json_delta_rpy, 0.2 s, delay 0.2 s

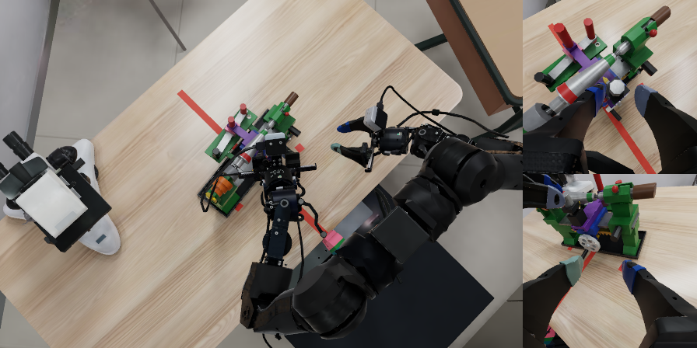R 222 -151 153, 75 57 -35, 49 -82 -28, 45. L 300 -19 183, 60 -47 -65, -61 -79 0, 33. Camera 67 239 1402, 17 -16 -97, -69 -72 0

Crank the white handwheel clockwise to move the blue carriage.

{"right": {"position": {"x": 2.8, "y": 19.8, "z": -15.3}, "rotation": {"roll": 2.2, "pitch": 3.8, "yaw": -1.6}}, "left": {"position": {"x": -9.0, "y": 14.2, "z": 4.6}, "rotation": {"roll": -0.2, "pitch": -0.8, "yaw": -0.4}}}
